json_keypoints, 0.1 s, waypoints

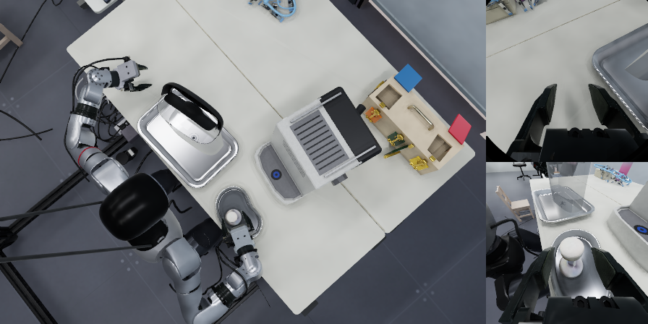R 163 -142 66, 34 86 -38, 93 -37 -1, 57. L 256 369 65, 74 -29 -61, -44 -89 -11, 51. Camera 163 -183 1356, 10 11 -99, 74 -67 0
{"right": {"points": [122.6, -245.3, 112.2, 127.2, -127.7, 67.0, 199.0, -156.4, 65.9]}, "left": {"points": [167.4, 404.2, 137.6, 240.7, 337.9, 60.9, 271.8, 400.8, 68.7]}}

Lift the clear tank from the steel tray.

{"right": {"points": [122.7, -244.8, 113.3, 115.9, -123.0, 67.5, 210.4, -160.8, 66.1]}, "left": {"points": [164.1, 400.7, 158.4, 252.1, 344.4, 97.7, 265.0, 369.3, 99.8]}}
